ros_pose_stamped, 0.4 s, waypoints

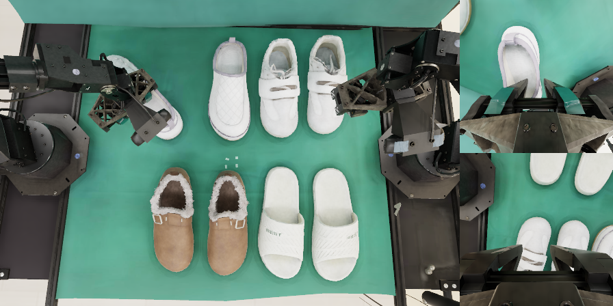R 61 -243 206, 1 1 -100, -18 98 1, 37. L 105 244 74, 6 8 -99, -71 70 1, 37. Camera -149 10 767, 21 0 -98, 1 -100 0
right_pose: {position: {x: 0.0613, y: -0.2433, z: 0.2064}, orientation: {x: -0.092, y: 0.996, z: 0.005, w: 0.005}}
right_gripper: {position: 0.0368}
left_pose: {position: {x: 0.1051, y: 0.2438, z: 0.0742}, orientation: {x: -0.386, y: 0.921, z: 0.025, w: 0.045}}
left_gripper: {position: 0.0372}

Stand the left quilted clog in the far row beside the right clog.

right_gripper: {position: 0.0374}
left_pose: {position: {x: 0.1055, y: 0.2456, z: 0.0639}, orientation: {x: -0.387, y: 0.920, z: 0.031, w: 0.046}}
left_gripper: {position: 0.0378}
